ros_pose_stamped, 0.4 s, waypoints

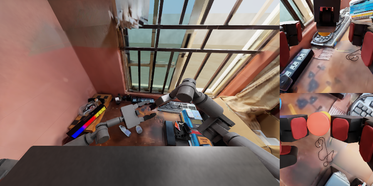R 629 -172 150, 38 17 -91, 42 -91 1, 6. L 591 -106 166, 50 -83 -23, -82 -37 -44, 106. Base. Head 0 43. Camera 134 -1 796, 73 0 -68, 0 -100 0
right_pose: {position: {x: 0.6294, y: -0.1721, z: 0.1496}, orientation: {x: -0.954, y: -0.212, z: -0.207, w: 0.043}}
right_gripper: {position: 0.0059}
left_pose: {position: {x: 0.5913, y: -0.1064, z: 0.1660}, orientation: {x: 0.575, y: -0.533, z: 0.597, w: 0.171}}
left_gripper: {position: 0.1060}
base: {forward: 0.0000, left: 0.0000, turn_left: 0.000}
head: {pan: 0.000, tilt: 0.750}

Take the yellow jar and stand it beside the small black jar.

right_pose: {position: {x: 0.6295, y: -0.1722, z: 0.1496}, orientation: {x: -0.954, y: -0.212, z: -0.207, w: 0.043}}
right_gripper: {position: 0.0000}
left_pose: {position: {x: 0.6213, y: -0.1531, z: 0.1558}, orientation: {x: 0.574, y: -0.532, z: 0.598, w: 0.171}}
base: {forward: -0.0001, left: 0.0000, turn_left: -0.001}
head: {pan: 0.000, tilt: 0.748}
